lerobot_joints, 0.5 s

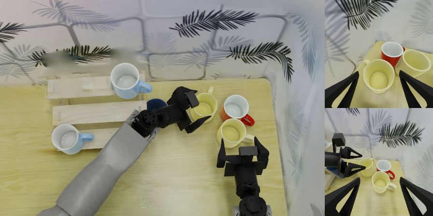R joints 32 -4 -3 125 -3 -27 0, 436 -258 206, 92 -2 -40, -1 -100 3, 89. L joints 21 14 -47 -77 13 16 28, 574 -169 118, 34 -84 -43, -93 -37 0, 89. Camera 252 -27 1292, 26 -2 -96, -5 -100 0
{"right_j1.pos": 31.8, "right_j2.pos": -4.0, "right_j3.pos": -3.1, "right_j4.pos": 125.1, "right_j5.pos": -3.1, "right_j6.pos": -26.9, "right_j7.pos": 0.4, "right_grip.pos": 99, "left_j1.pos": 20.9, "left_j2.pos": 14.1, "left_j3.pos": -47.4, "left_j4.pos": -77.1, "left_j5.pos": 12.6, "left_j6.pos": 15.6, "left_j7.pos": 28.4, "left_grip.pos": 99}

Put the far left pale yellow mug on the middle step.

{"right_j1.pos": 31.8, "right_j2.pos": -4.0, "right_j3.pos": -3.1, "right_j4.pos": 125.1, "right_j5.pos": -3.1, "right_j6.pos": -26.9, "right_j7.pos": 0.4, "right_grip.pos": 99, "left_j1.pos": 22.5, "left_j2.pos": 14.6, "left_j3.pos": -48.0, "left_j4.pos": -76.0, "left_j5.pos": 13.1, "left_j6.pos": 14.6, "left_j7.pos": 31.1, "left_grip.pos": 100}
